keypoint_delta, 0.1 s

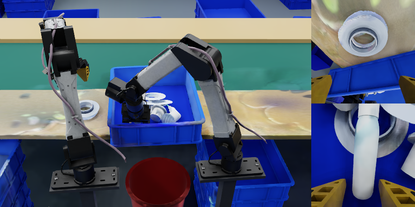R -69 833 1030, 1 87 49, 100 1 -4, 43. L -289 732 1114, 33 94 -9, 31 -2 95, 89. Camera 857, 0 59 81, 100 0 0

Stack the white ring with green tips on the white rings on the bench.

R501484491504499501495498502 L500500500501500504499500496
